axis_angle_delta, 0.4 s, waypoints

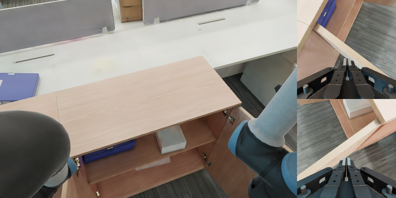R 303 -514 423, 16 34 -93, 91 -41 1, 1. L 305 481 429, 16 -34 -93, -91 -41 -1, 1. Camera -65 233 1263, 61 -22 -76, -35 -94 0

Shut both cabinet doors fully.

right position: -0.3 -1.3 -1.0; rotation: 0.76 0.65 -0.01 0.3; gripper: 0.0
left position: -0.5 1.8 -0.8; rotation: 0.10 0.85 0.52 0.2; gripper: 0.0
